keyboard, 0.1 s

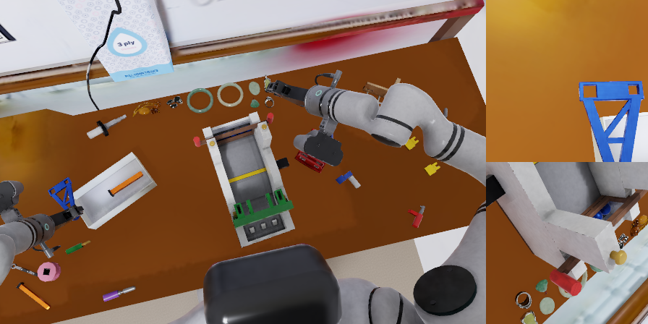R 72 765 362, -49 72 49, -77 -62 13, 19. L -401 892 103, 1 96 29, 84 -16 51, 24. Camera 975, 0 97 25, 100 0 0

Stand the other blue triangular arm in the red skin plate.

R> a14 r9 w9 i1 q2 j4 x1 L> d17 r8 w10 e2 l1 x24
